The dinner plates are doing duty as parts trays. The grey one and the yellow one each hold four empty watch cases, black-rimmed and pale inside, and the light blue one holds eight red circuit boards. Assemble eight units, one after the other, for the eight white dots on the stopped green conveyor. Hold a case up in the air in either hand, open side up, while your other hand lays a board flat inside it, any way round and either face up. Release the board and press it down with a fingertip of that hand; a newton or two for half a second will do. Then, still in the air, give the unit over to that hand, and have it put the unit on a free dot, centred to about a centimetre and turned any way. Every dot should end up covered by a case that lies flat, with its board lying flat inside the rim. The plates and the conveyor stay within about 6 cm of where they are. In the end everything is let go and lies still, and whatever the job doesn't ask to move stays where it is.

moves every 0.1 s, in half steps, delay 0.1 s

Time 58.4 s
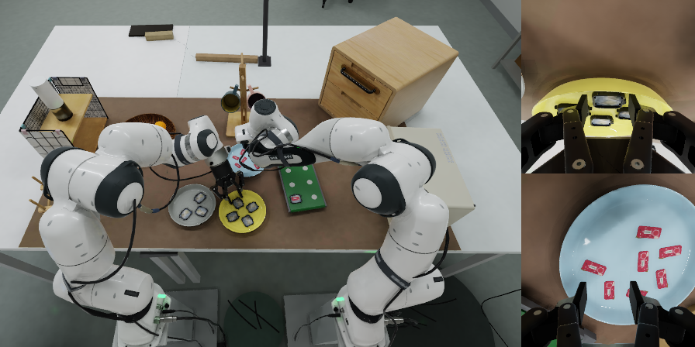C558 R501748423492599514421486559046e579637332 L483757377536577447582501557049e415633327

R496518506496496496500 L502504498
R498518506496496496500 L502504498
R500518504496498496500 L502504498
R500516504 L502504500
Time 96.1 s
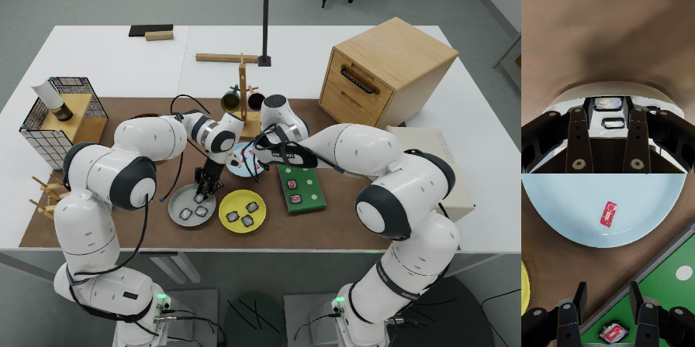C558 R516741410500600499563501578046e577629317 L447757384458577452575500434037e419638335

R480506513 L500476498500500502464
R475510517 L500466498500488502490
R471512521 L500458496498476502490
R469516523 L500456492498462500490
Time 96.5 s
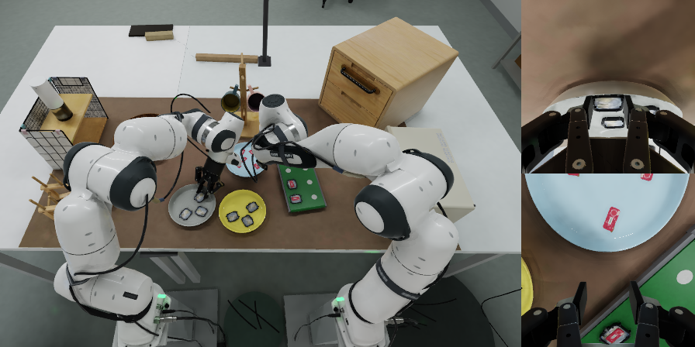C558 R514741411499600500562501578046e576630317 L447756385459577451577501436037e419638334

R465516523 L502458488496452498490
R463518525 L502460488496446498490
R461518525 L504462488496442498490
R461518525 L506462486496442498490
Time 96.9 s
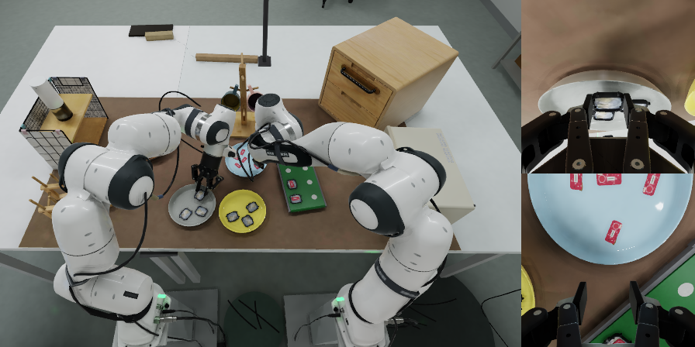C558 R511742413499600500562501579046e574631320 L447753385469577444588501453037e417638334

R463518525 L508462486496442498490
R465518525 L510462486496442498490
R465518523 L510462484496442498490
R467516521 L510462484496442498490
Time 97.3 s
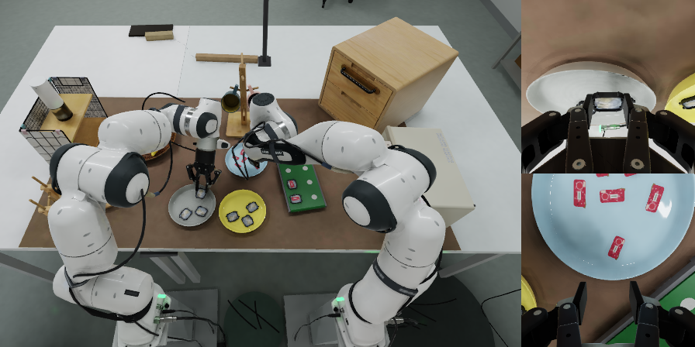C558 R506744415498600500562501579046e572633323 L448750385486577438598501479037e414637334

R469516521 L509464480496442498490
R471516519 L509464478498442498490
R473516519 L509466478498442498490
R475516517 L511470482500442498490
